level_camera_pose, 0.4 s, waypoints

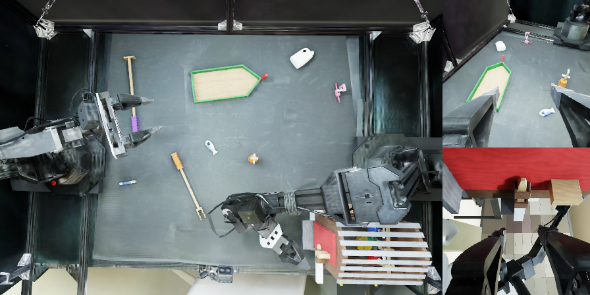R 182 701 -231, 80 1 -60, 4 -100 4, 37. L -175 651 124, 93 21 29, 32 -12 -94, 62. Camera 870, -2 100 7, 100 2 0
R546675192580501440504400504037 L456663281593521529532488406062

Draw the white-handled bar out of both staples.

R546676190582500443500400500038
